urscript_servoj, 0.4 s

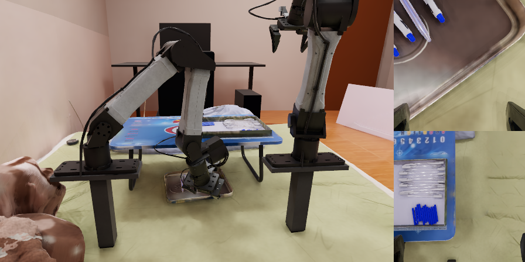R joints -12 78 99 -85 -5 -11, 275 -319 307, 45 -1 -89, -1 -100 0, 98. L joints -72 140 41 30 -19 -37, 158 -24 -175, 43 -23 -87, -50 -86 -2, 83. Camera -620 75 295, 95 -8 -30, -9 -100 0
servoj([-0.2122, 1.3564, 1.7296, -1.4827, -0.0914, -0.1884]) # right
rq_move(0) # right
servoj([-1.2522, 2.4379, 0.7238, 0.5277, -0.3394, -0.6522]) # left
rq_move(40) # left

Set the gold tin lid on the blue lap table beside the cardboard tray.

servoj([-1.2159, 2.4965, 0.7809, 0.5497, -0.2848, -0.5946]) # left
rq_move(42) # left
